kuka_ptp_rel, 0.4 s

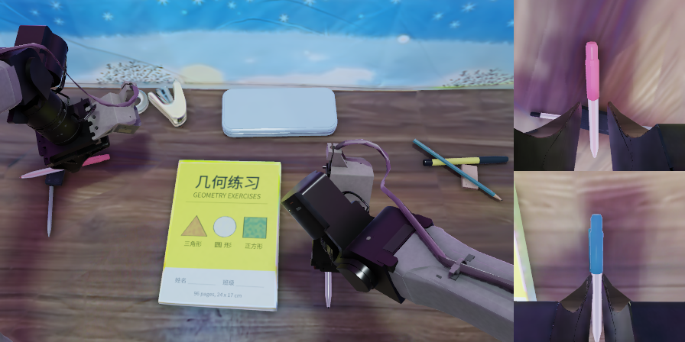R joints 48 91 51 -30 19 45, 230 -102 36, 45 2 -89, 0 -100 -2, 8. L joints 2 113 79 -52 9 69, 364 328 29, 7 -16 -99, -92 -38 0, 25. Camera 38 -1 725, 42 2 -91, 6 -100 0

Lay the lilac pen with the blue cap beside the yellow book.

R: PTP_REL {A1 0.02, A2 1.80, A3 0.25, A4 0.49, A5 0.04, A6 -0.01}
R: GRIP(0.0)
L: PTP_REL {A1 0.01, A2 0.95, A3 -0.18, A4 0.88, A5 0.06, A6 -0.27}
L: GRIP(24.6)
